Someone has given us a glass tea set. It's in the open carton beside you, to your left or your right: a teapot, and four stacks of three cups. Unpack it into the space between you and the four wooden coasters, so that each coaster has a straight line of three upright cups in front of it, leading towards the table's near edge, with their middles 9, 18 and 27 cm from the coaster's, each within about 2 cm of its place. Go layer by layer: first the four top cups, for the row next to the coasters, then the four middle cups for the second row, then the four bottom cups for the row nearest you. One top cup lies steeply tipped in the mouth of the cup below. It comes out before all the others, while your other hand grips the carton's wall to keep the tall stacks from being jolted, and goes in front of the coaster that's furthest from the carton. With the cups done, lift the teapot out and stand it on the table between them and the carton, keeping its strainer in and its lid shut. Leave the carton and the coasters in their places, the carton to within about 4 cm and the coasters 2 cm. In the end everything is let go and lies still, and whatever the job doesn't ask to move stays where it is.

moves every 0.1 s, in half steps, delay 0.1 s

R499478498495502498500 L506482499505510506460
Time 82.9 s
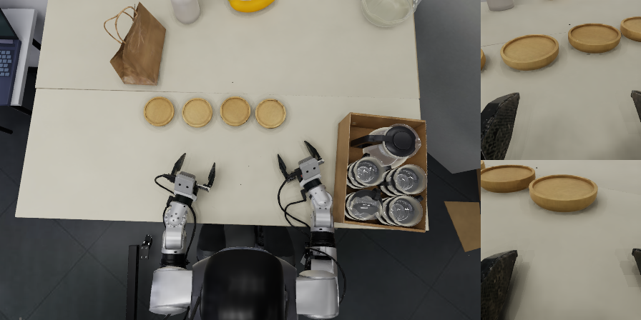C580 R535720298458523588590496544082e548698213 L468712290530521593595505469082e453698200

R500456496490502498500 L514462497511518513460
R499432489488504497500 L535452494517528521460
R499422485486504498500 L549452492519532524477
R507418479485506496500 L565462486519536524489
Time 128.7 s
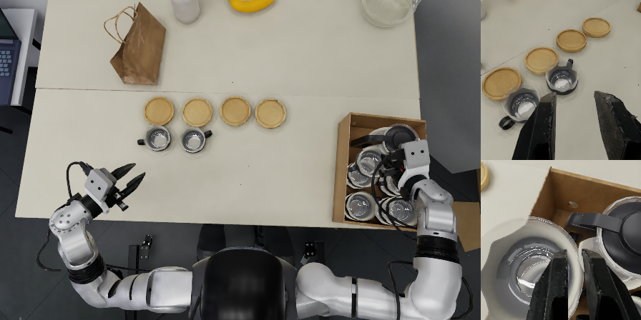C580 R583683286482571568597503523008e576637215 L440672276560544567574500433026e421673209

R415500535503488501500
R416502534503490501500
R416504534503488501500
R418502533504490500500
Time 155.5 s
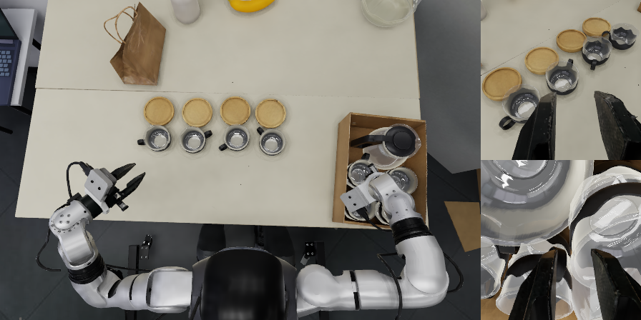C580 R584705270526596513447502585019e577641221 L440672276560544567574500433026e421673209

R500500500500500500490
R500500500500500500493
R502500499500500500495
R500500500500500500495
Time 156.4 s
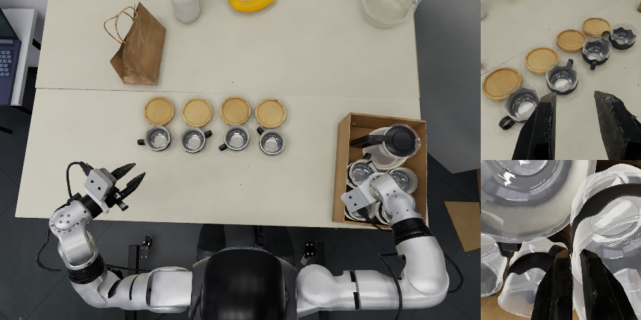C580 R584703270526596513448503585004e577641221 L440672276560544567574500433026e421673209

R498422505501488502500
R492418506500482500500
R484418508500478500500
R458436514501474502500
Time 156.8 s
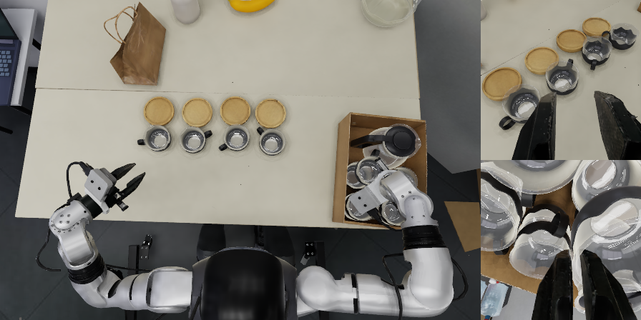C580 R584691270526595514442504581004e576639218 L440672276560544567574500433026e421673209

R441452515501472502500
R424476517501474502500
R414488520501474502500
R414496520501480502500
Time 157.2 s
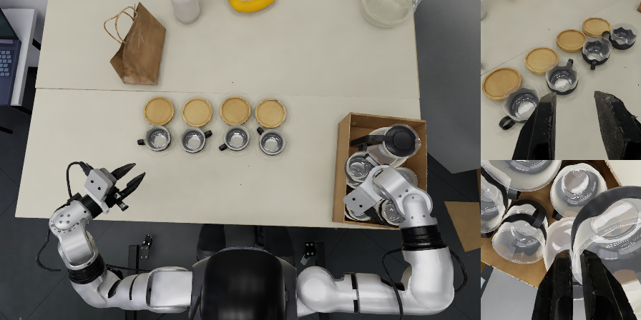C580 R575684272524596517430504571004e576638220 L440672276560545567574500433026e421673209

R416498519501482502500
R415502517499484503500
R418504515499484503500
R418506513502484504500
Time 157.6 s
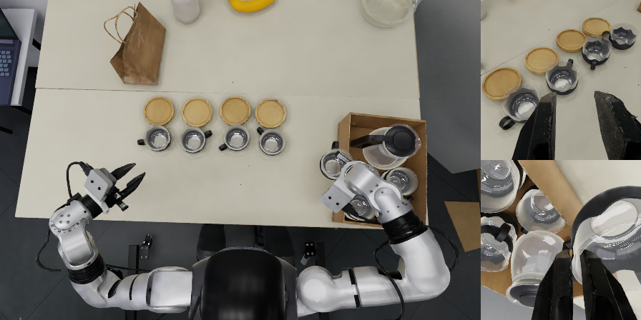C580 R560685275521596519422505563004e575638226 L440672276560545567574500433026e421673209

R418506513502484504500
R418504513501486502500
R419504513501486502500
R418504511504486503500e467486552
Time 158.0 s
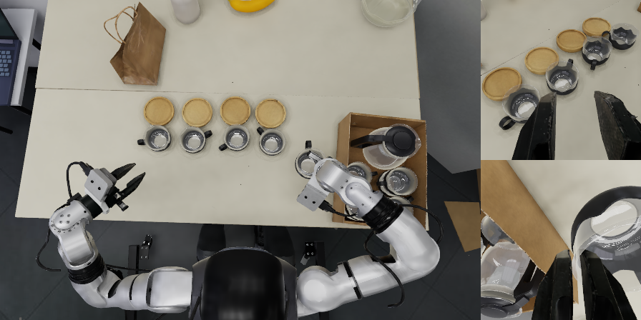C580 R545687277518597519416505554004e572639235 L440672276560545567574500433026e421673209

R422504509504486503500e463482547
R422508505501486502500
R423516497496486500500
R420508501499486503500
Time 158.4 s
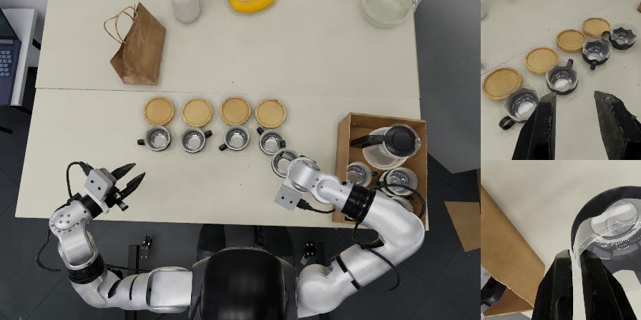C580 R531689278515597521411504545004e565637244 L440672276560545567574500433026e421673209

R419506504501486502500
R420504505503486501500e439480539
R419502508504486503500e433476535
R427506505503488501500
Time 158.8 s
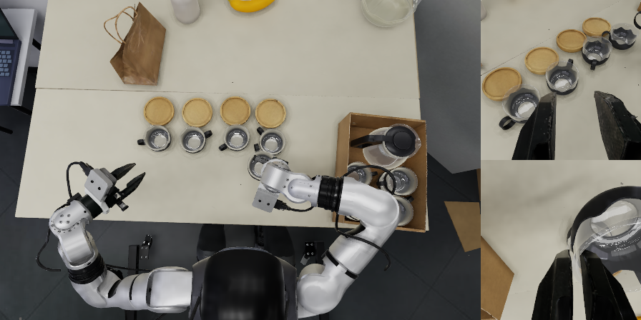C580 R516691277512597523406503535004e556637253 L440672276560545567574500433026e421673209

R428514502501488502500
R423512506503486501500
R423508511505488502500
R422508513505490502500e427498514
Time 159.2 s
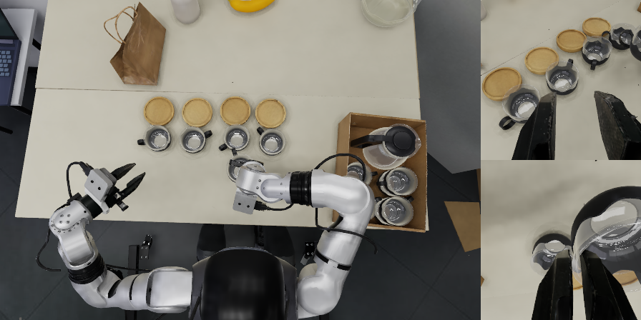C580 R503694276510597522403504526004e544637258 L440672276560545567574500433026e421673209

R420510514505488502500e425500510
R426514516505490502500
R425520514504488500500
R426524516504488500500
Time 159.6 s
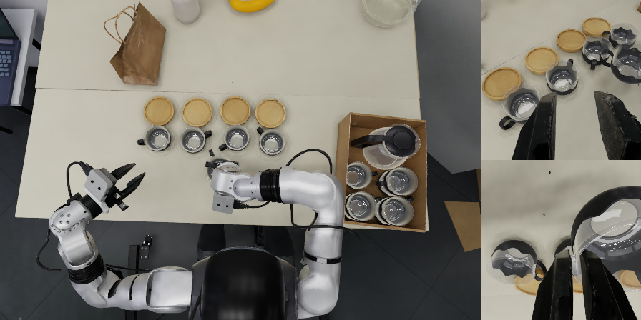C580 R489698277507597524402503517004e531639260 L440672276560545567574500433026e421673209

R434524521507490501500
R459514520507496501500
R467514518507496501500
R469516515504494500500
